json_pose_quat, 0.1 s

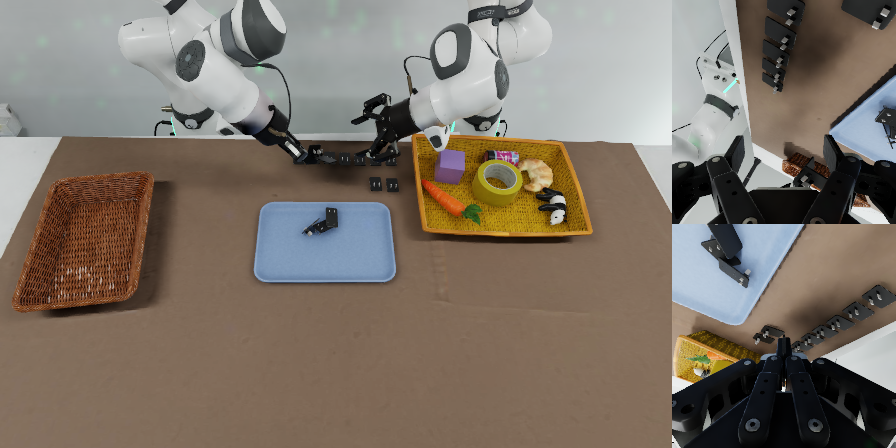R 327 -83 144, -15 53 -83, -86 -48 -15, 2. L 274 34 151, -22 -73 -65, 88 13 -45, 76. Camera 1033 -45 868, -58 3 -81, 2 100 2
{"right": {"position": [0.327, -0.083, 0.144], "rotation": [0.203, -0.836, 0.466, 0.205], "gripper": 0.002}, "left": {"position": [0.274, 0.034, 0.151], "rotation": [0.133, 0.526, 0.740, -0.397], "gripper": 0.076}}

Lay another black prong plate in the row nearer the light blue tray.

{"right": {"position": [0.288, -0.085, 0.157], "rotation": [0.251, -0.865, 0.410, 0.143], "gripper": 0.000}, "left": {"position": [0.262, 0.011, 0.157], "rotation": [0.125, 0.456, 0.719, -0.509], "gripper": 0.075}}
